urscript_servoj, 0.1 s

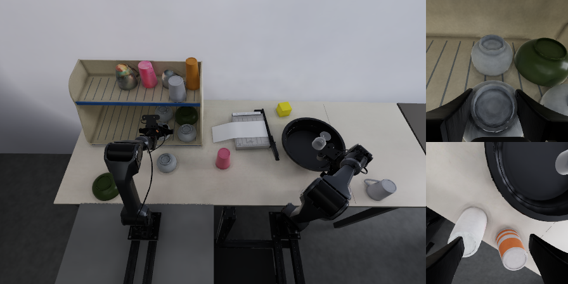R joints -47 80 -54 6 65 -90, 177 -482 170, 11 -2 -99, 62 -78 8, 88. L joints 0 110 -48 1 -21 0, 471 283 95, 81 -3 -59, -4 -100 -1, 56. Camera -181 33 1017, 52 -2 -86, -1 -100 2
servoj([-0.8225, 1.3935, -0.9505, 0.1013, 1.1365, -1.5759]) # right
rq_move(30) # right
servoj([0.0032, 1.9156, -0.8428, 0.0213, -0.3746, -0.0085]) # left
rq_move(113) # left

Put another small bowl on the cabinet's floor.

servoj([-0.9419, 1.4922, -1.0303, 0.0635, 1.1613, -1.7082]) # right
rq_move(29) # right
servoj([0.0087, 1.9456, -0.8661, 0.0083, -0.3970, -0.0010]) # left
rq_move(219) # left
